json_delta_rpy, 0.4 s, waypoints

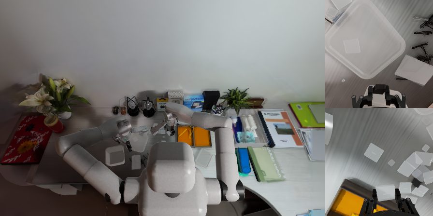R 457 -16 75, 0 1 -100, 87 50 0, 36. L 346 277 76, -3 5 -100, -86 -51 0, 24. Camera -140 40 1234, 57 0 -82, -1 -100 0

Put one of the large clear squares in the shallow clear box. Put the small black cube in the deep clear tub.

{"right": {"position": {"x": -0.7, "y": 0.5, "z": -0.5}, "rotation": {"roll": 0.1, "pitch": 0.1, "yaw": 0.0}, "grip": 0.31}, "left": {"position": {"x": 0.3, "y": -2.5, "z": 6.4}, "rotation": {"roll": -2.7, "pitch": -1.4, "yaw": -0.5}, "grip": 0.11}}
